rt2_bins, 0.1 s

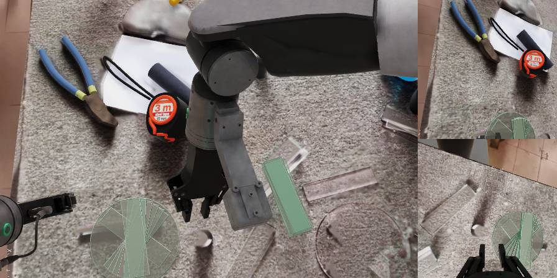R 320 40 95, -36 26 -89, 7 96 25, 20. L 389 218 105, 31 -34 -89, -20 -94 29, 16. Camera 123 86 816, 38 -13 -92, -31 -95 0

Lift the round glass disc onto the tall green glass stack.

0 128 132 122 127 130 128 187 120 128 119 127 128 136 202
